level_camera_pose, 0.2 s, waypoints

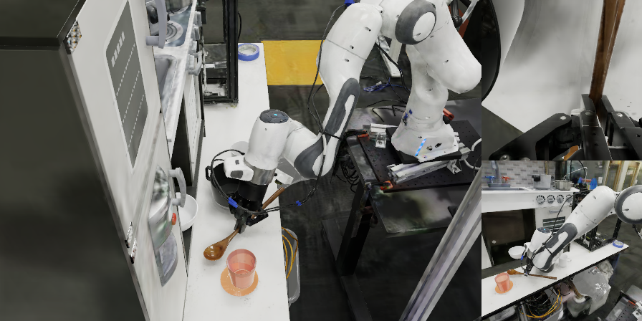R -5 1026 777, -24 93 -26, 75 2 -66, 11. Camera 1069, 0 70 71, 100 0 0
R499756444476593474575502434011

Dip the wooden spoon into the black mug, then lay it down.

R497761443477594475577502437000
